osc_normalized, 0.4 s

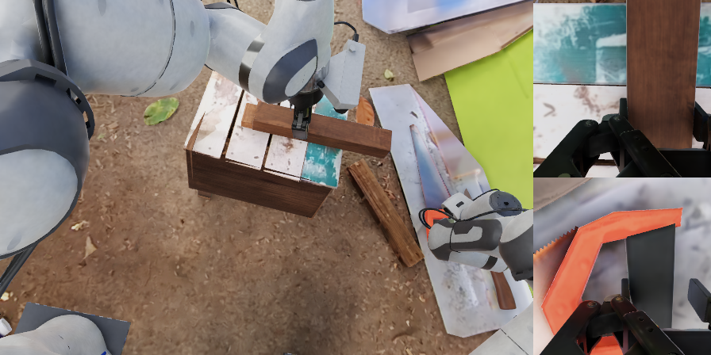R 454 -661 -273, -5 -27 -96, -100 6 3, 57. L 543 -94 40, -6 -29 -96, -100 3 5, 55. Camera 148 45 732, 34 -11 -93, 19 -97 18

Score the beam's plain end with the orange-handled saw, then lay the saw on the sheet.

[0.000, 0.000, 0.006, 0.000, 0.000, 0.000, -0.31, 0.000, 0.000, 0.000, 0.000, 0.000, 0.000, 0.66]
